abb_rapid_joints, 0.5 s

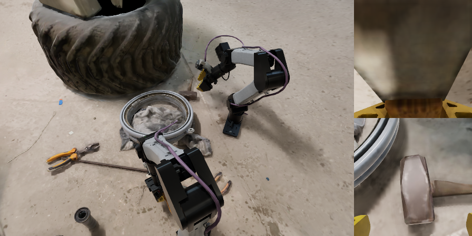R joints -50 60 32 -41 -43 -54, 215 -384 106, 69 23 -68, 24 -97 -8, 74. L joints -39 94 56 -70 2 -1, 144 175 53, -27 17 -95, -61 -79 3, 32. Camera 8 420 799, 25 -60 -76, -92 -38 0
T_ROB_R: MoveAbsJ [-50.5,59.7,32.0,-41.3,-43.2,-54.0], vmax, fine, tool0;
T_ROB_R: g_MoveTo 74.5;
T_ROB_L: MoveAbsJ [-39.3,93.6,55.5,-70.3,2.1,-0.9], vmax, fine, tool0;
T_ROB_L: g_MoveTo 31.7;

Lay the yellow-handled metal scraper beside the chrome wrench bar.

T_ROB_R: MoveAbsJ [-51.4,63.1,31.0,-39.5,-42.7,-61.8], vmax, fine, tool0;
T_ROB_R: g_MoveTo 75.6;
T_ROB_L: MoveAbsJ [-39.8,94.9,52.2,-68.8,0.2,0.0], vmax, fine, tool0;
T_ROB_L: g_MoveTo 0.0;
